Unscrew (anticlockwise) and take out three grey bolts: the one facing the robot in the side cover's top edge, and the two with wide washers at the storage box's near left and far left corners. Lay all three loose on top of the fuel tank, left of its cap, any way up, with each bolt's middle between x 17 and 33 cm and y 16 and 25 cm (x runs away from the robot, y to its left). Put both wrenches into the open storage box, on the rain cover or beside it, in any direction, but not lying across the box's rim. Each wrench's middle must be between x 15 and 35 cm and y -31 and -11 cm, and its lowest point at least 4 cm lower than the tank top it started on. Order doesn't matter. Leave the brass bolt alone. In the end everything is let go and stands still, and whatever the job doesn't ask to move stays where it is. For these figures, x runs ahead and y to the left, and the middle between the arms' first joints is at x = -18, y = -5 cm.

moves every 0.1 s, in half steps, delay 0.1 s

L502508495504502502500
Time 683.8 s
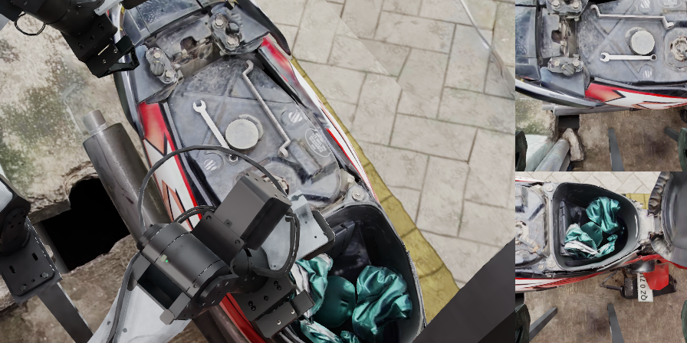C564 R504732329542587525552500415098 L446733417538589526554502416098

L506516487505506504500
L511536470512512508493
L515546456520518509493
L521564439533528510487
L528574434542532508490
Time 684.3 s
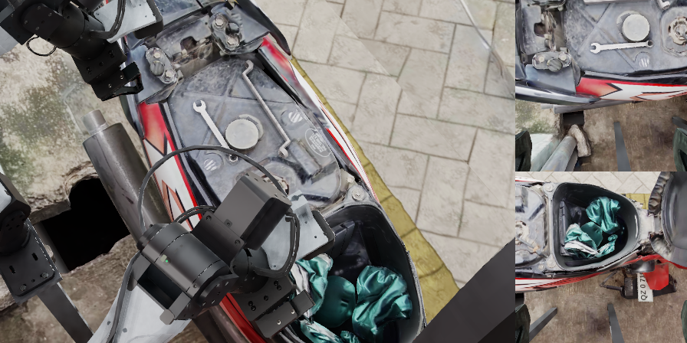C564 R504732329542587525552500415098 L448744408534591525542510410088

L535586432549534503485
L541586439554534498490
L547584445556532488486
L553580445557530480491
L557578442554528472486
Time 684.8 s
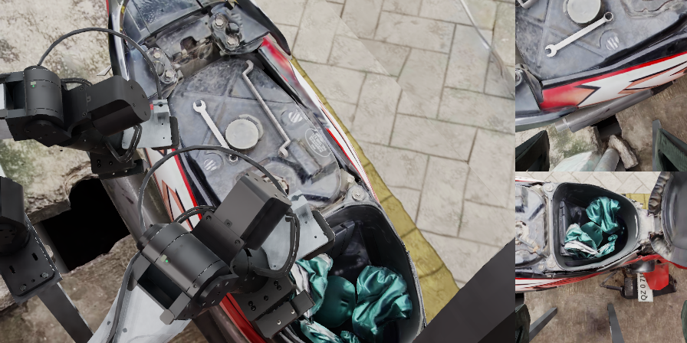C564 R504732329542587525552500415098 L453770388538585537506538408065

L561572442551524464490
L567568440549520456486
L568566437544516452490
L568558438537510449488
L567546440529506445492
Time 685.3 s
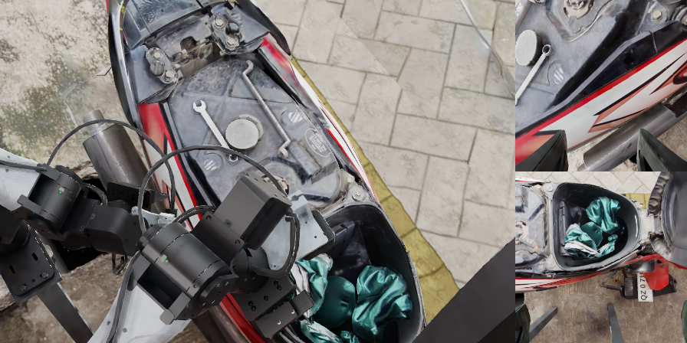C564 R504732329542587525552500415098 L459794372557567548487564424043

L567530445520500441490
L562522447515498443494
L556518449510496445492
L550516448507494446495
L546522448506492448491
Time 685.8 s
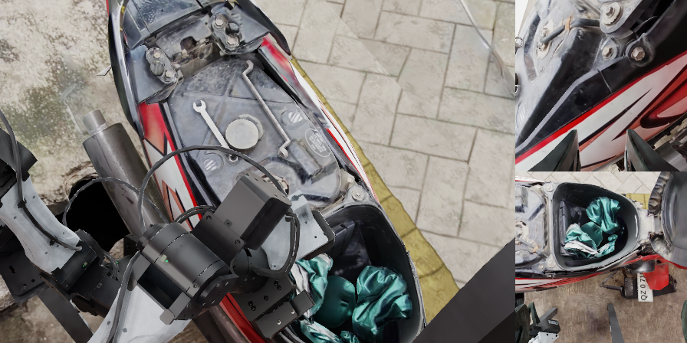C564 R504732329542587525552500415098 L466809361571547552495577436029

L545522444505492450494
L556520455503484449493
L559520472500478452495
L558510507499470460500
L553500533497466468500
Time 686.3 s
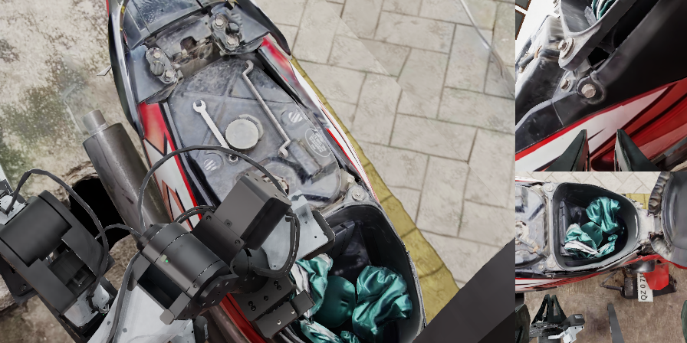C564 R504732329542587525552500415098 L475819353577530557513579440019

L539490544497470477500
L526492540500476485500
L508496521502486490500
L501498512504492495500
L500496509504492495500
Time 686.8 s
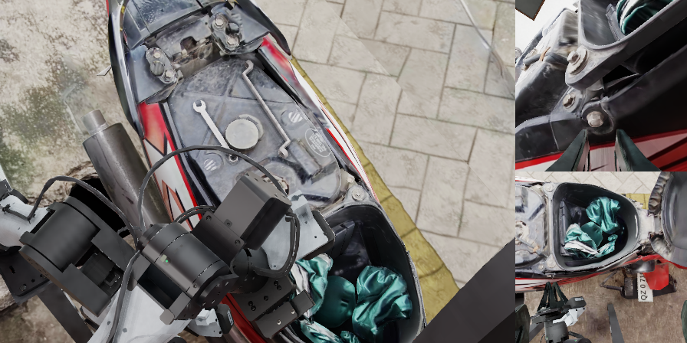C564 R504732329542587525552500415098 L481819358572526565527576441019

L500496509504492495500
L500496509504494495500
L498498510503494497500
L498498510505494498500
L495500511505494498500
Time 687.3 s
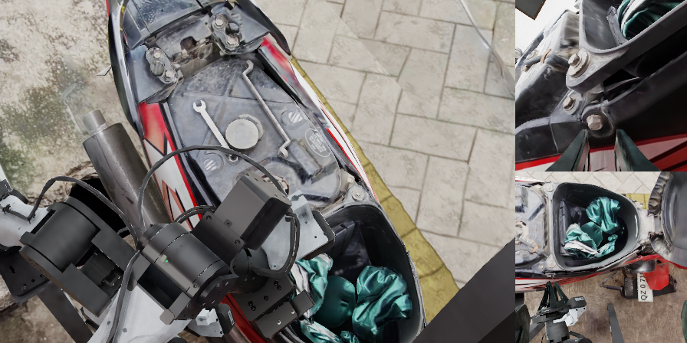C564 R504732329542587525552500415098 L481819358572525565528575440019

L495500511505494498500
L495500511505494498500
L495500511505494498500
L497500512505494498500
L498498510505494498500
L499496506
L501496503
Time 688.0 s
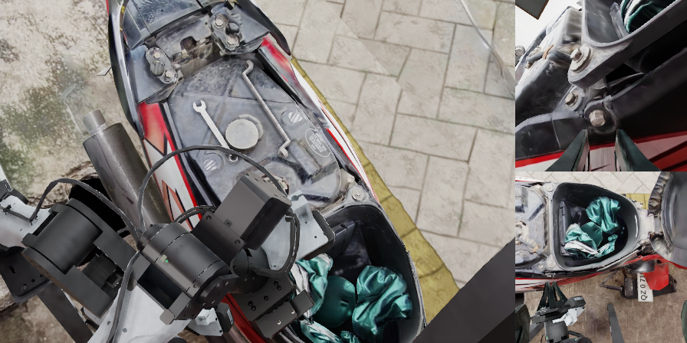C564 R504732329542587525552500415098 L481819359571524566529576442019

L501498503
hold
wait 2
L506502507
L508504510500494500500
L511504514500494500500
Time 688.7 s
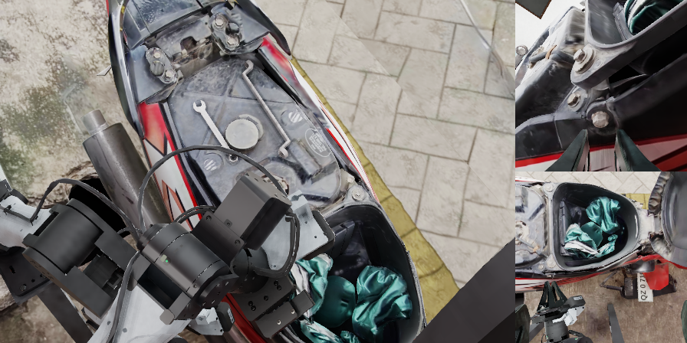C564 R504732329542587525552500415098 L481819359570523567530576443019

L514504513500494500500
L508506510500494500500
L508506510
L510504511500494500500
L500500500500500500500
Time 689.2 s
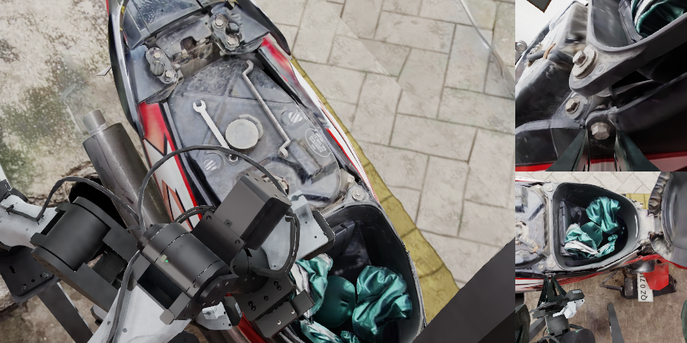C564 R504732329542587525552500415098 L483820361568523570533575443019

hold
L498500499
hold
L497498501
L497494501
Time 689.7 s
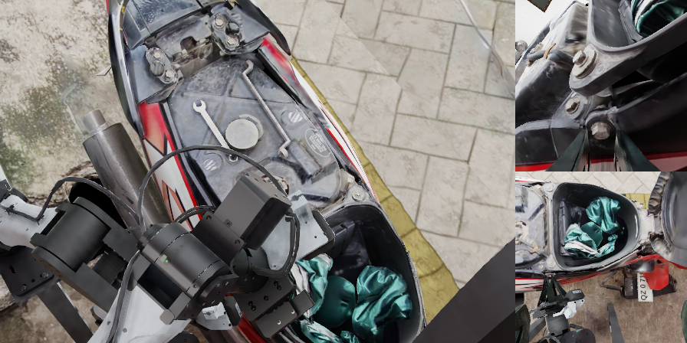C564 R504732329542587525552500415098 L483820361568523570534575443018

L499494502
L502496505498498499500
L506496507
L508496510499496497500
L512496512497494497500
L518496515497492497500
L520496518496490494500
L500500500500500500500
hold
L499500502
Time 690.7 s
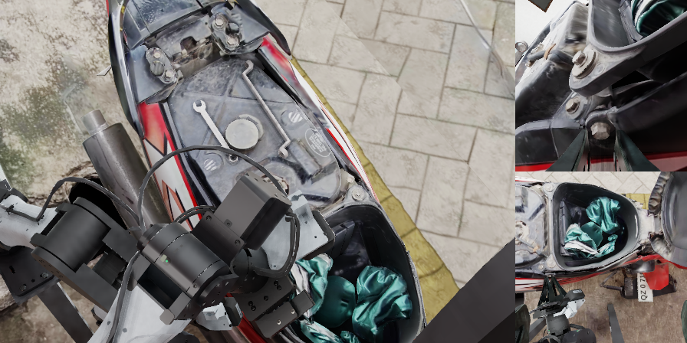C564 R504732329542587525552500415098 L483820361568522570533576444018

L497500501
L496498498
L496498500
L493498497
L492496494501502503500
L488492492503504503500
L487488490503506503500
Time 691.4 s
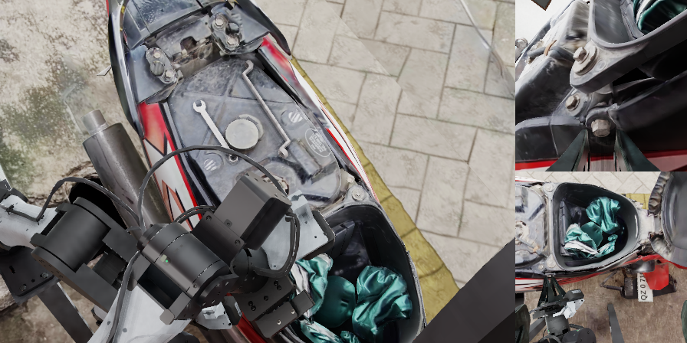C564 R504732329542587525552500415098 L483820361567523571534575443018

L487486485502506501500
L490482484502506501500
L495480487
L497480492
L503484499499500497500
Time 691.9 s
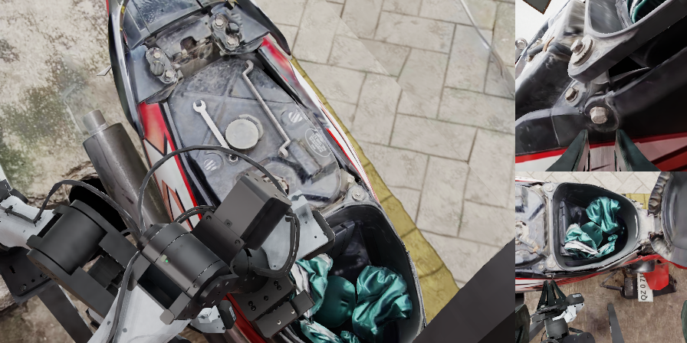C564 R504732329542587525552500415098 L481820360568523569531577444018

L505486502
L511488505497496497500
L514490508497496497500
L514490508497494497500
L514492508497494497500
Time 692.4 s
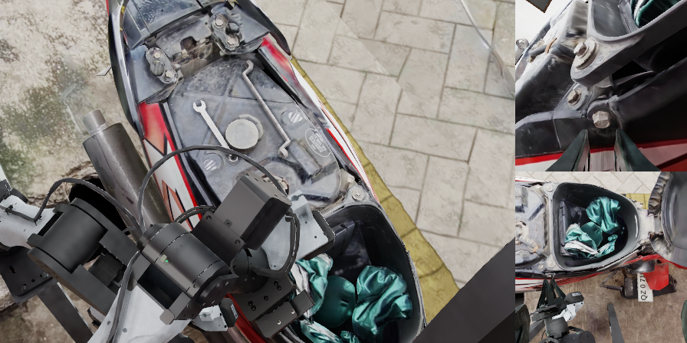C564 R504732329542587525552500415098 L482820362567523571533576444018

L515494507497496497500
L512496508499496497500
L513496510499494497500
L500500500500500500500
hold
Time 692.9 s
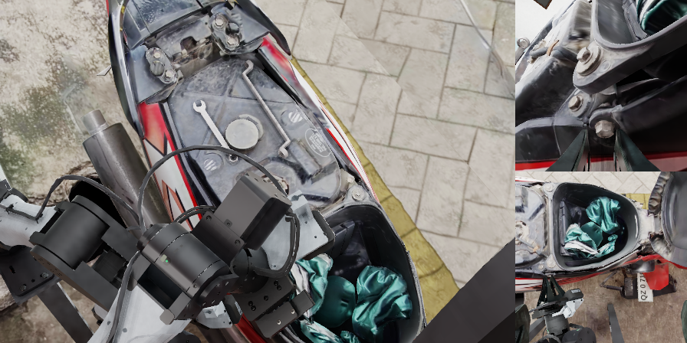C564 R504732329542587525552500415098 L483819362567522571535575444018

L498500499
hold
L495498498
L491498496
L490494489501504503500
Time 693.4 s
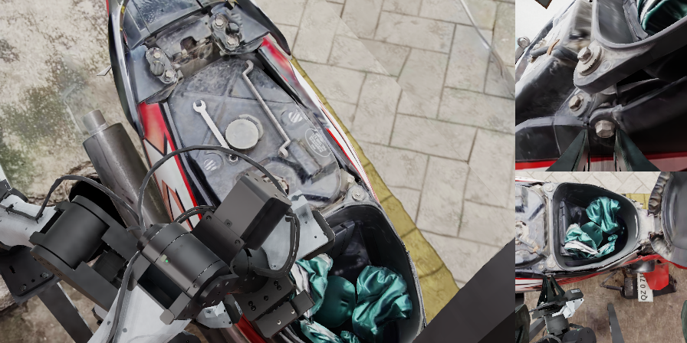C564 R504732329542587525552500415098 L482820362566523571535575444018

L491490485503508503500
L493486481503512503500
L497484483503512503500
L503484484500510500500
L507484485498508499500
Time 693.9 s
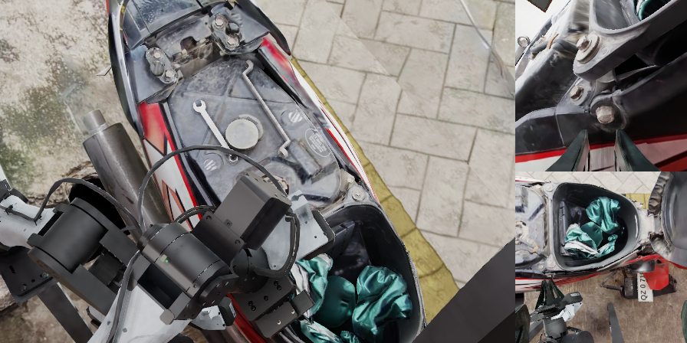C564 R504732329542587525552500415098 L480820362568523570532577445018

L507486485498506499500
L504488486498506499500
L504488486497506501500
L504488486497506501500
L504490486497506501500
L504490486
L504490486497506501500
L504490486497506501500
L504490486497506501500
L503490488
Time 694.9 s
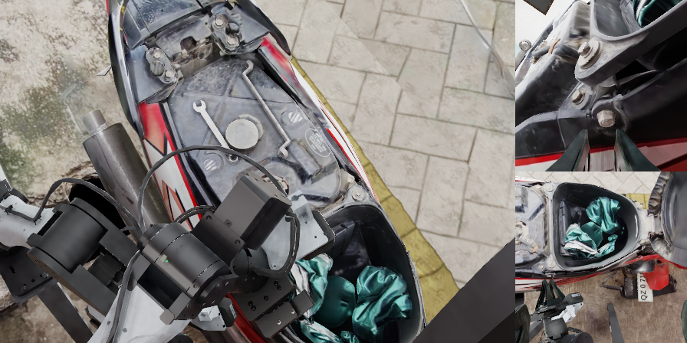C564 R504732329542587525552500415098 L481819361569522569531577444018

L501494492
L502498496
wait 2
L503504503500498500500
L506506507
L510506511498494499500
L514508513498492499500
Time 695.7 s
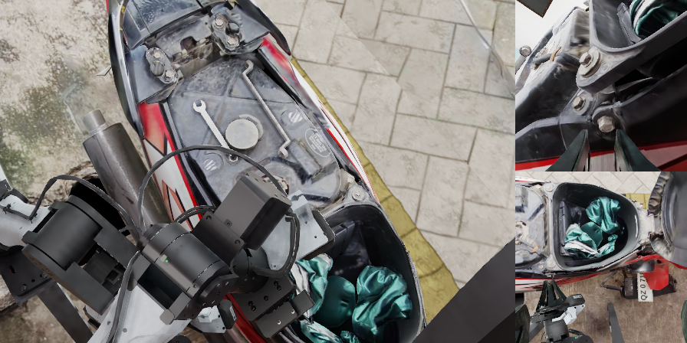C564 R504732329542587525552500415098 L482818360570522568531576443018

L514508513498492499500
L514510517498492499500
L511512520498492499500
L509514519498492499500
L512514517498492499500
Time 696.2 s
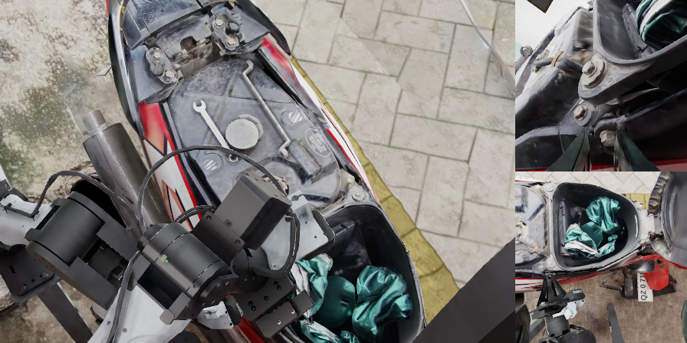C564 R504732329542587525552500415098 L484817361568522570534575444018

L514514517497492497500
L516514518497492497500
L500500500500500500500
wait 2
L500502504
L498506505
L496512505503500503500
L496512505
L496512505
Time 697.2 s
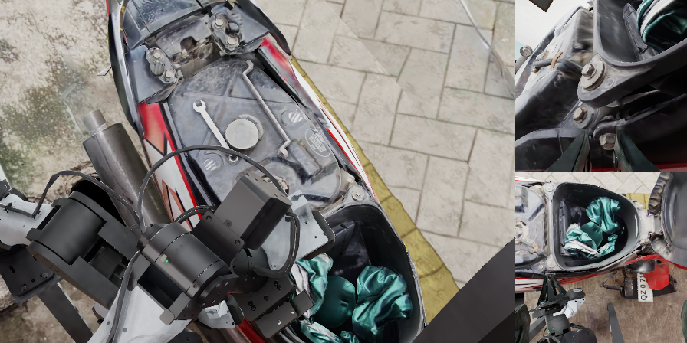C564 R504732329542587525552500415098 L484817361567522570534576444018

L496510505
L496512505
L495512506
L495512506
L495512506
L495512506
L495512506
L495512506
L496510505
L496510505
L496510505
L496510505
L496510505
L496510505
L496510505
L496510505
L496510505
L496510505
L496510505
L496510505
L496510505
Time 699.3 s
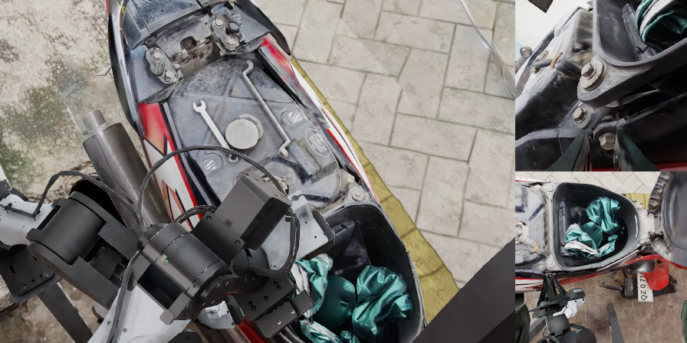C564 R504732329542587525552500415098 L484817361568522570533576444018

L496510505
L496510505
L496510505
L490508498503502503500
L484504491503506503500
L471494476502512505500
L464484459501520503500
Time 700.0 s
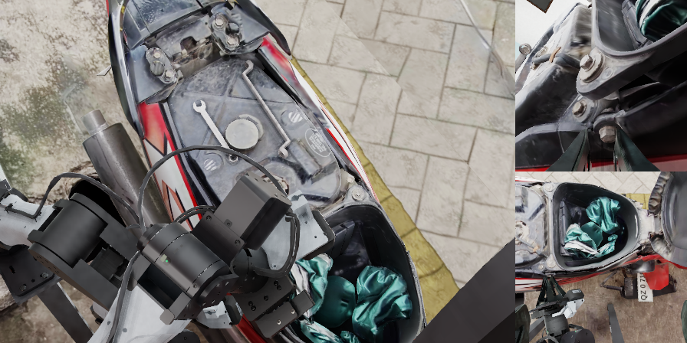C564 R504732329542587525552500415098 L482819361568523569530578445018

L467478452499522502500
L476470456497520497500
L499476478494506493500
L512486497493498492500
L529496513491488491500
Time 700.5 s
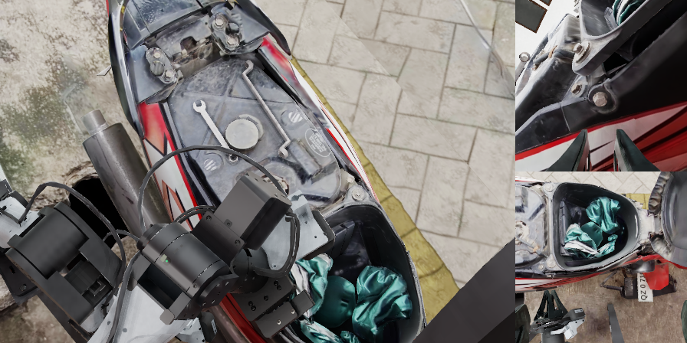C564 R504732329542587525552500415098 L476817356575523562522580444018

L539502526492482490500
L537506525493484492500
L526510521495488496500
L514504508497494497500
L512500499495498496500
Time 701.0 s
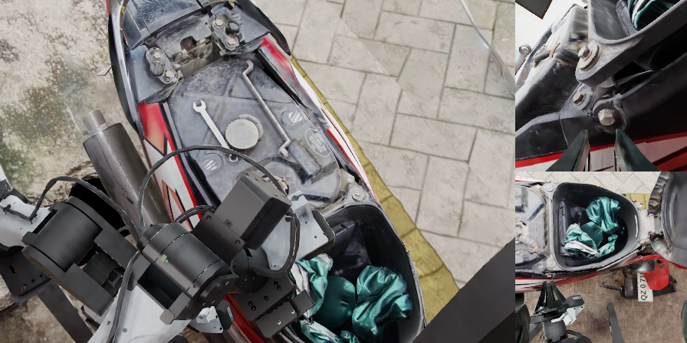C564 R504732329542587525552500415098 L481818360570523568529578444018

L507500499
L507500499
L507500499
L506500501
L506500501
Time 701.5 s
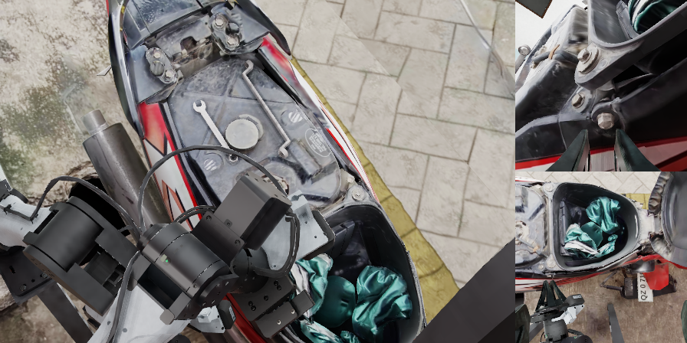C564 R504732329542587525552500415098 L481818360570523568530577444018

L506500501
L506500501
L504500500
L504500500
L504500500
L504500500
L504500500
L504500500
L504500500
L504500500
L503500499
hold
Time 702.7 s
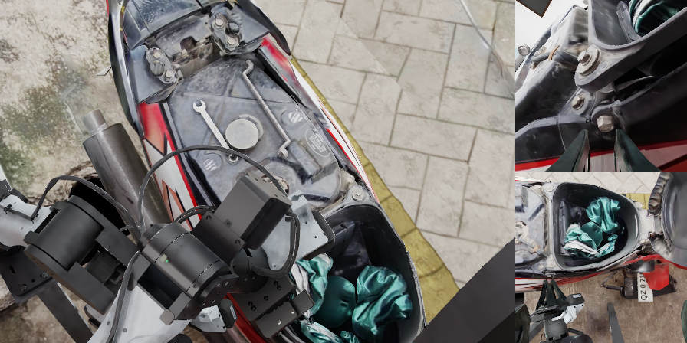C564 R504732329542587525552500415098 L482818360570523568530577443018

hold
L505502502498498499500
L508502506499496497500
L513504510499494497500
L512504512499492497500
L509502509499494497500
L509502509
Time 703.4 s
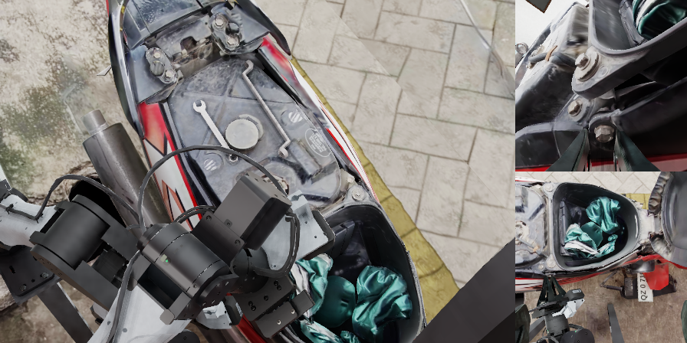C564 R504732329542587525552500415098 L484819362568522570534575444018

L508504510498494499500
L508504510
L500500500500500500500
hold
hold
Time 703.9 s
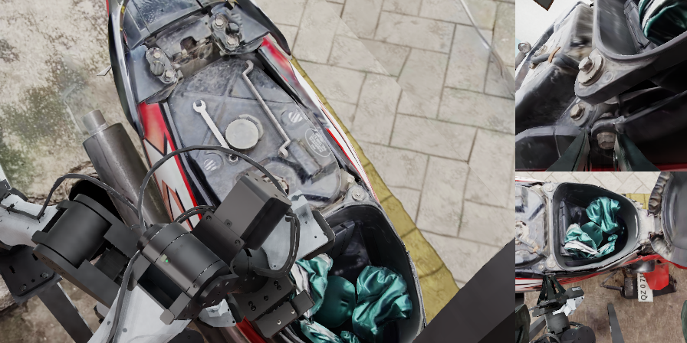C564 R504732329542587525552500415098 L484819362567522571535575444018

hold
L500500500500500500482
L500500500500500500482
L498496504503498499491
L498496504503498499491
L498496504503498499491
L498496504485498489491
L498496504469498477491
L498496504449498463491
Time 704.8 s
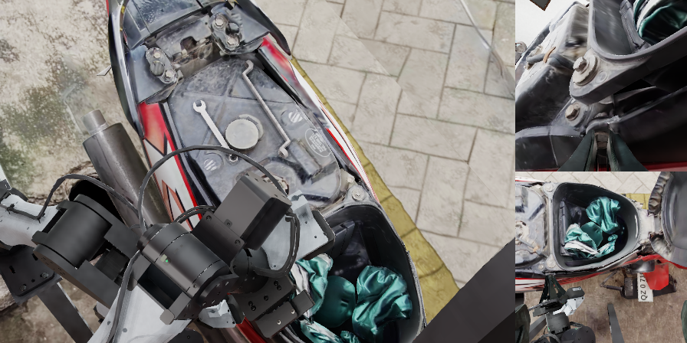C564 R504732329542587525552500415098 L484819362568523570536572441010

L498496504432498456491
L498496504421498451491
L499496502416498449491
L499496502413496445491
L499496502413498445491
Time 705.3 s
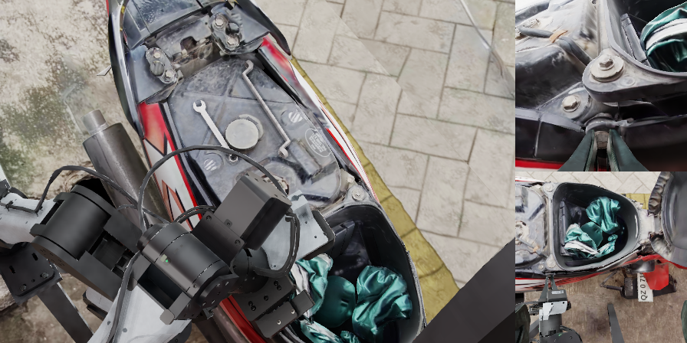C564 R504732329542587525552500415098 L484819362576531557551526418010

L500496500417498447491
L500496500420496448491
L501496498419486450491
L501496498417480451491
L501496498423476456491
